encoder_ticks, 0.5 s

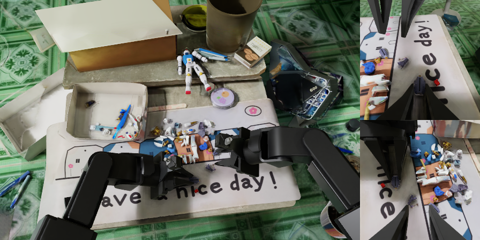R joints -51 20 50 -58 -34 58 36, 530 -40 63, 14 65 -74, 99 -9 11, 28. L joints 41 -15 -31 50 6 -73 -4, 490 36 14, 4 -87 -49, -100 -4 0, 16. Camera 250 55 787, 47 0 -88, 0 -100 0
1463,2271,2622,1385,1663,2707,2458,28,2512,1880,1697,2612,2116,1212,2000,16

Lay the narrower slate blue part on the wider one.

1262,2153,2867,1707,2166,2849,1735,29,2512,1880,1697,2612,2116,1212,2000,12
